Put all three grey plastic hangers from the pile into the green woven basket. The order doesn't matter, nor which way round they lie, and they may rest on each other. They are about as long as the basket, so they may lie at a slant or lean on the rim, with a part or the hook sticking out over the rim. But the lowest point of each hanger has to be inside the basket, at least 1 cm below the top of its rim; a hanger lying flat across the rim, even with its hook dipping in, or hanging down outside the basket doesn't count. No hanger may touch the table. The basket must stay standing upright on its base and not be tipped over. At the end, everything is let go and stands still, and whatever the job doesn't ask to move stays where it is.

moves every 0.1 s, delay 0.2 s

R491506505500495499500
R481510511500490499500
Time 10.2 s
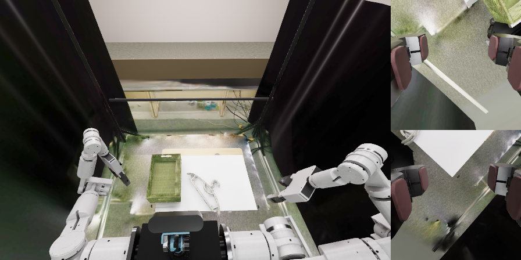C547 R612711335498596528572482567101e669644260 L375760374504600494579493439102e348718343

R471518516500482498500
R463524521500476497500
R464525519499473496500
R465524518499470496500
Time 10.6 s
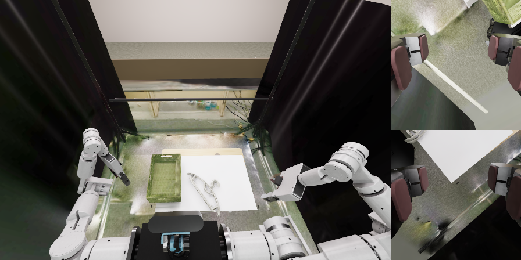C547 R601718341494596528552479583101e668642266 L375760374504600494579493439102e348718343

R467523517499470496500
R470522516499471496500e488484527
R471522516499471496500e486485528
R473521515499471495500
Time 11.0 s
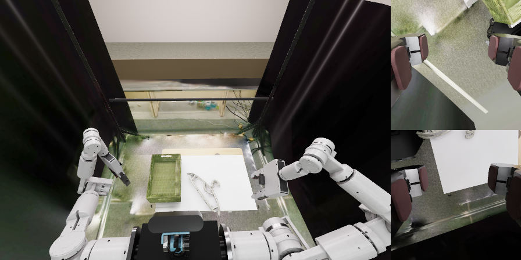C547 R586729348489597523507477597101e664636278 L375760374504600494579493439102e348718343

R473521515499471496500
R473521514499471496500
R474521514499471496500
R474521514499470496500
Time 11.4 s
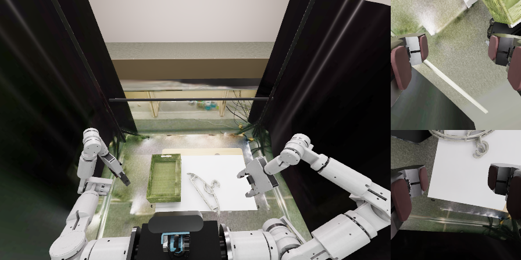C547 R575738354487598517462480590101e657632292 L375760374504600494579493439102e348718343

R474522513499470496500e478493536
R474522513499471496500e474493535
R475522514500471496500
R474523513500471496500
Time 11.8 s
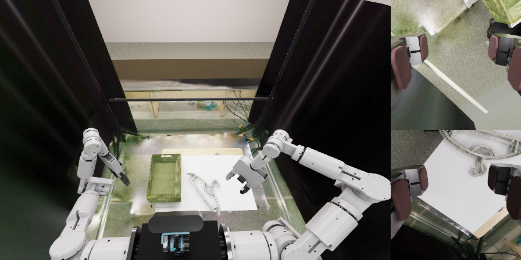C547 R564747360488599510424484563101e648630309 L375760374504600494579493439102e348718343

R474525513499471496500
R474526513499470496500
R473528513499471496500e465504536
R473530513499471496500e461505533
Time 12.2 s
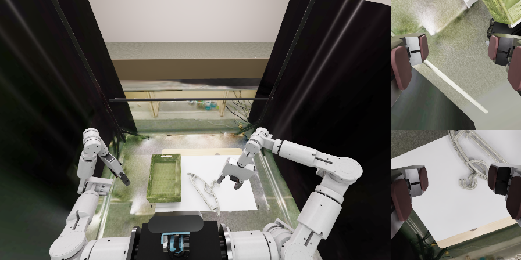C547 R555756365491599505405490528101e637632323 L375760374504600494579493439102e348718343

R475533514500471496500
R473536513499471496500
R472543512499471496500
R471550513499471497500e457527534
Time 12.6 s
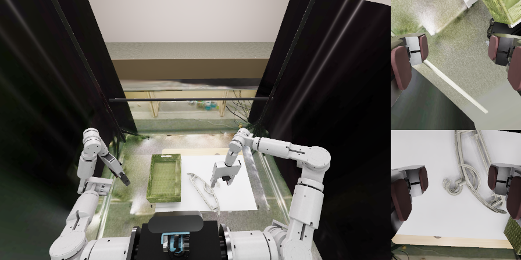C547 R543772371497600501403498477101e619637340 L375760374504600494579493439102e348718343

R477552509499481498500e465527528
R484552506499492499500
R489539502499497500500
R494527500
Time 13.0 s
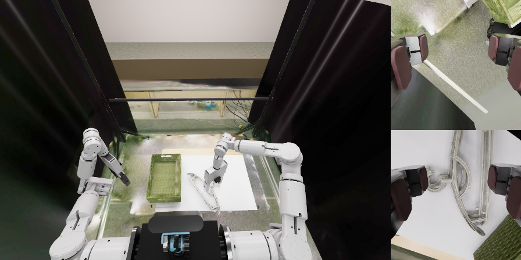C547 R534793376501600500414501450101e605647351 L375760374504600494579493439102e348718343

R497513500
R498503500
R497500500
R497500500
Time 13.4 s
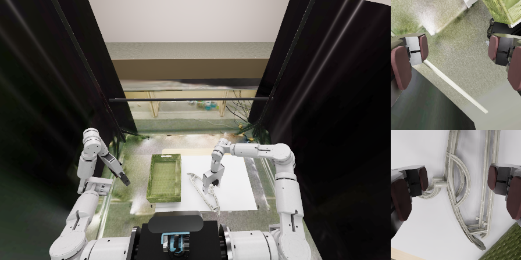C547 R533800376501600500414501449101e602653355 L375760374504600494579493439102e348718343

R498500501
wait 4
R501509499500500500495
R503517498500501500495
R503523497500502500492
R502526498500502500492
R501527499
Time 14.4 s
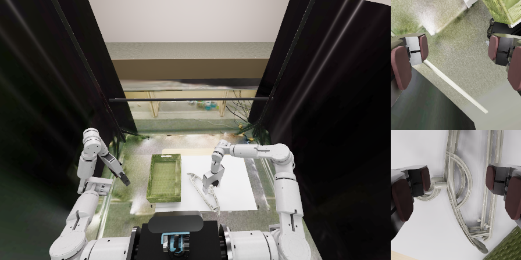C547 R533805376500600500413500450092e601655355 L375760374504600494579493439102e348718343

R501527499
R501522499e500519507
R500518499e501518506
R498512498
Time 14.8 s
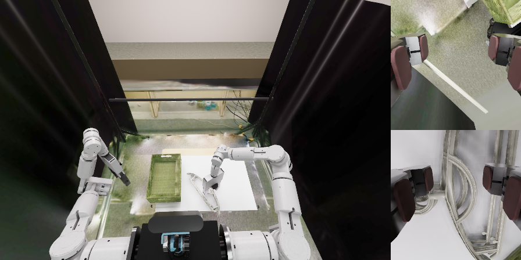C547 R533816376500600500413501451087e600661358 L375760374504600494579493439102e348718343

R500508499
R500505502500500500495
R499503504500500500495
R498502504500500500492
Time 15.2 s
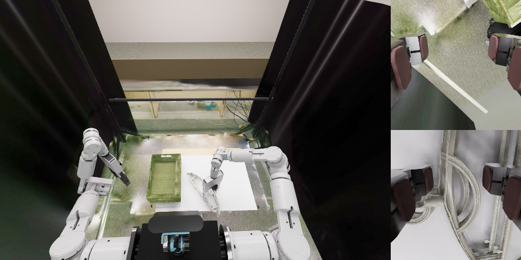C547 R533821376500600500413500452081e600666360 L375760374504600494579493439102e348718343

R498502504500500500495
R499503502500500500492
R500504501500500500492
R500505500500500500492
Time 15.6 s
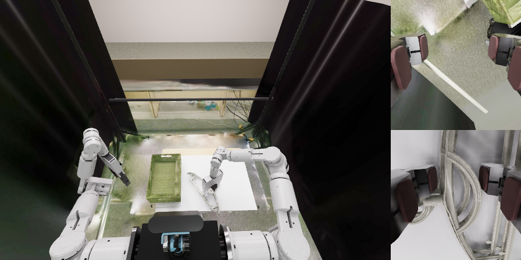C547 R533822377501600500413501452066e599667360 L375760374504600494579493439102e348718343

R500505500500500500492
R500504500500500500492e502508502
R500502500500500500492e502507502
R500502499500500500492
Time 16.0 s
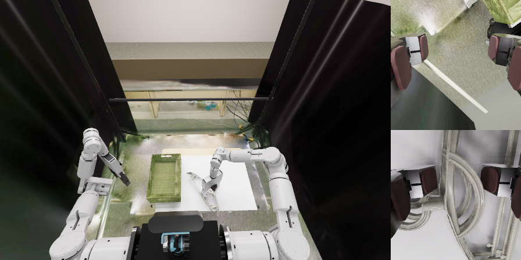C547 R532823377500600500413500451051e599668360 L375760374504600494579493439102e348718343

R500501500500500500492
R500500499500500500492
R500500500500500500492
R500500500500500500495
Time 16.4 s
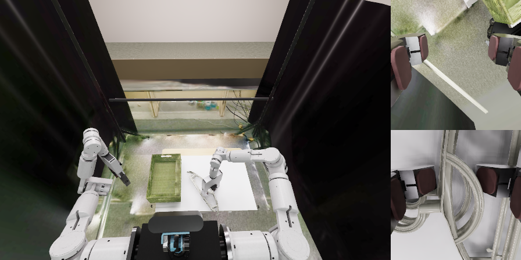C547 R532824378500600501413501451039e599669361 L375760374504600494579493439102e348718343

R500501499500500500495
R500500500500500500506
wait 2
R500497500
R500493500
R500484501
R500477501
R499470501
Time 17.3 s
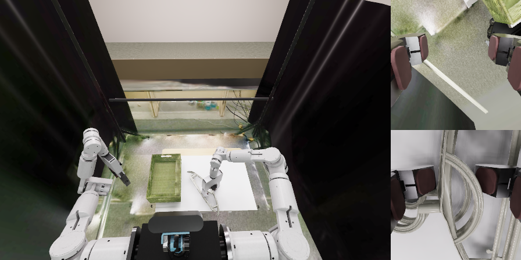C547 R533822377501600500413501451037e600668360 L375760374504600494579493439102e348718343

R500465501
R499471502
R499479502
R500489501
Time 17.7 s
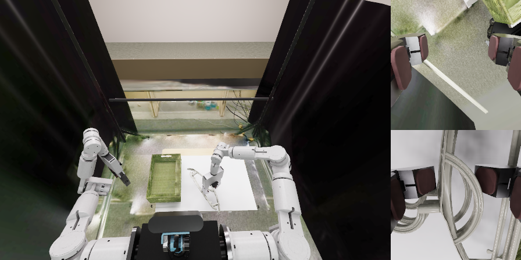C547 R533808378500600501412501452037e602661358 L375760374504600494579493439102e348718343

R500497501500500500506
hold
hold
hold
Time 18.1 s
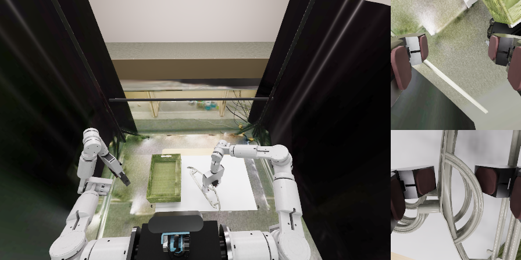C547 R533806378501600500412501452037e603659357 L375760374504600494579493439102e348718343

R493490501501501501500
R488480503501502502500
R475470509502503504500
R463464514503505506500
R455464518504507508500
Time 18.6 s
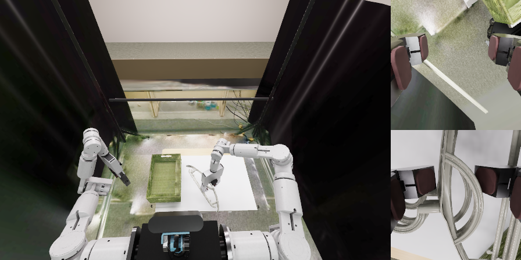C547 R528798378498600501411499454037e602655355 L375760374504600494579493439102e348718343

R451466520505508510500e487476490
R449469521506509511500e486475489
R450471524506509510500
R448475523506509511500
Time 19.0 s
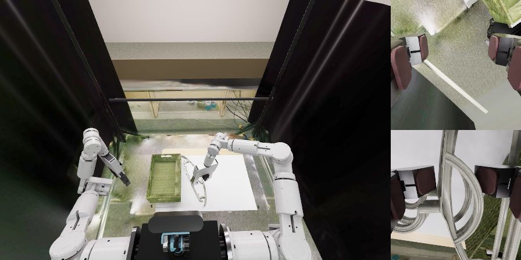C547 R508785385485599508408489464037e598649353 L375760374504600494579493439102e348718343

R446478522506509511500
R446481523506508510500e475489494
R444485523505508510500e470490495
R444490524505508509500
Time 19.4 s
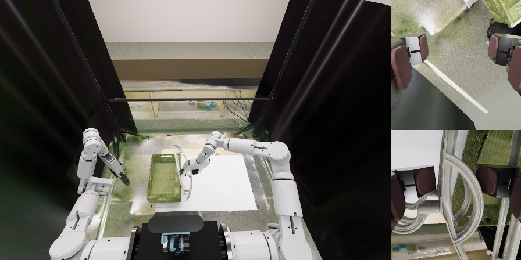C547 R481773395468593521406473477036e589644350 L375760374504600494579493439102e348718343

R443495524504507508500
R443504522503504505500
R442513521502502503500
R448528517
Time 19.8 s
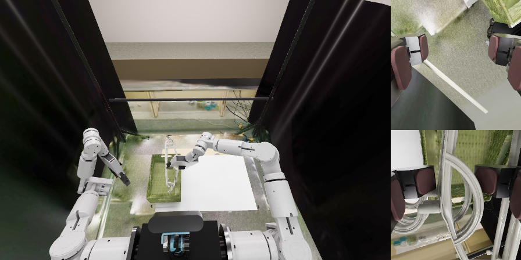C547 R457771406460587530408463485036e573647350 L375760374504600494579493439102e348718343

R453540514
R466552508
R477560503
R488555500
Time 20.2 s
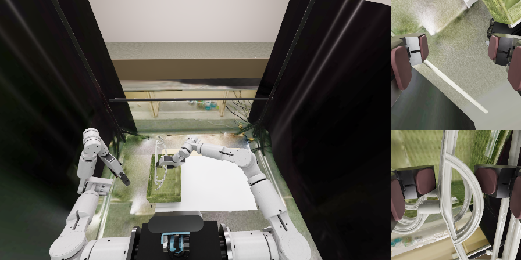C547 R436786412459586531409461485036e556662351 L375760374504600494579493439102e348718343

R494545499
R498530498
R499518498
R500512499
